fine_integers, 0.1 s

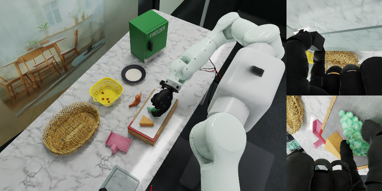R 307 17 96, 22 13 -97, 5 -99 -12, 32, tips 1 -119 200, 0 -164 191, -9 -130 105, 7 -131 92, 23 -123 99. L 234 469 121, 2 -62 -78, 100 3 0, 19, tips -19 130 205, -28 162 189, -21 130 100, -12 126 86, 11 123 92. Camera 24 545 1079, 32 -48 -82, -83 -55 0
30698,1680,9641,-29972,-552,-3429,3185,133,-11939,20037,10,-16353,19067,-948,-13021,10545,682,-13120,9248,2334,-12315,9908,23352,46921,12055,17992,18631,-6279,1889,-1876,12953,20468,-2757,16216,18883,-2074,12951,9984,-1175,12574,8559,1077,12260,9197

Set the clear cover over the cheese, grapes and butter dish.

30534,1759,9517,-29963,-572,-3374,1439,58,-12012,20039,-13,-16405,19088,-952,-13026,10541,681,-13121,9248,2333,-12316,9906,23355,46920,12057,17995,18613,-6284,0,-1903,12973,20465,-2760,16221,18885,-2074,12951,9984,-1175,12574,8559,1075,12262,9193
